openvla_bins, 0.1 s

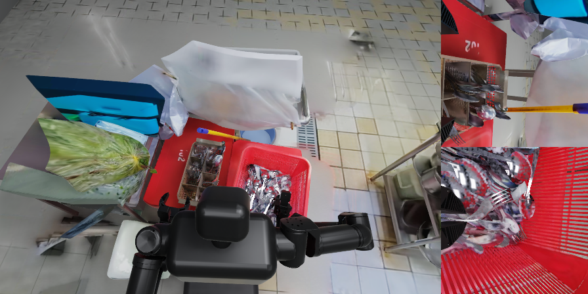R 343 290 1336, 19 -27 94, 98 15 -15, 9. L -208 232 1176, 19 -68 71, 98 16 -11, 94. Camera 1386, 0 -50 -87

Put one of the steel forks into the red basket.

128 127 128 128 128 128 0 128 128 128 128 128 128 255
